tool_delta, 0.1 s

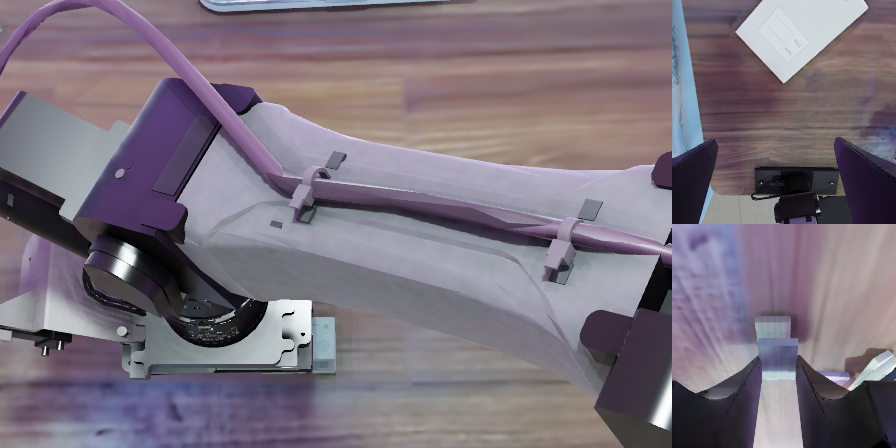R -19 675 171, 1 100 1, 0 -1 100, 24. L -385 401 277, -1 89 45, 100 0 3, 87. Camera 708, 1 94 34, 100 -1 0

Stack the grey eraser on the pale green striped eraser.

R501498501501500500490 L500500500
